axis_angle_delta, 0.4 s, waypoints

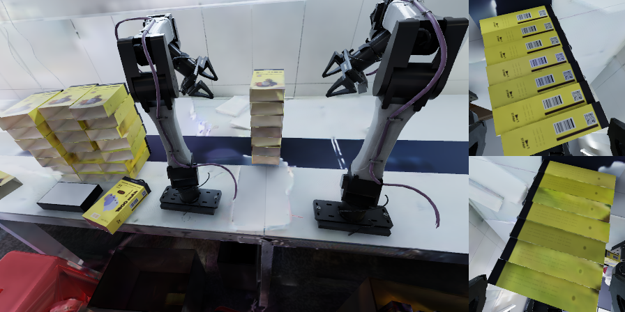R 311 -176 293, 18 67 -72, -95 -6 -29, 90. L 289 210 292, 25 -65 -72, 95 5 29, 90. Camera -393 -17 572, 74 19 -65, 18 -98 -8

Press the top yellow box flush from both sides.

right position: 0.0 0.2 0.4; rotation: 0.68 -0.74 0.02 1.4
left position: -0.2 -0.3 0.5; rotation: -0.72 -0.69 0.04 1.3
